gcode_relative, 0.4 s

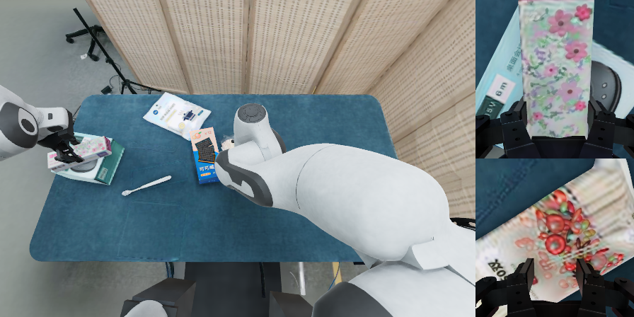R 557 -3 40, -1 0 -100, -100 1 1, 42. L 504 597 120, -1 0 -100, -89 -46 1, 53. Camera 276 -4 766, 38 4 -92, 11 -99 0

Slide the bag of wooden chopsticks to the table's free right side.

T1 G91 G1 X-0.7 Y-0.5 Z0.0 A0.0 B0.0 C0.0 S42.7
T2 G91 G1 X0.5 Y-0.5 Z0.2 A0.0 B0.0 C0.0 S13.9
